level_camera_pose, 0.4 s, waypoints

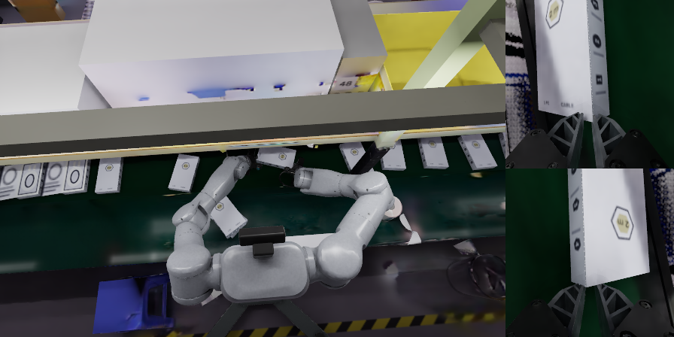R 197 1256 567, -9 78 62, 26 -58 77, 8. L 4 1254 621, 39 74 55, -24 66 -71, 7. Camera 1273, -1 91 41, 100 1 0
R549814392491578562526442577008 L501814405539574555476566429007

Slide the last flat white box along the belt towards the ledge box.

R537814380504579561548445568007 L498814406553573544457568440007
